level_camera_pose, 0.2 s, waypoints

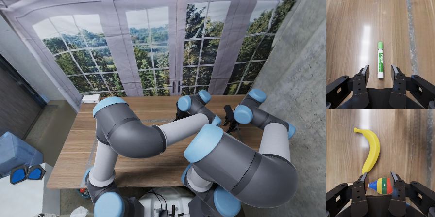R 388 788 487, -19 98 -1, -6 0 100, 40. L 78 827 546, -50 87 -3, -7 0 100, 40. Camera 956, -1 78 63, 100 1 0
R597697372481598499494500600040 L520707387450587497493500600040

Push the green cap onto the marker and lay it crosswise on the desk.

done
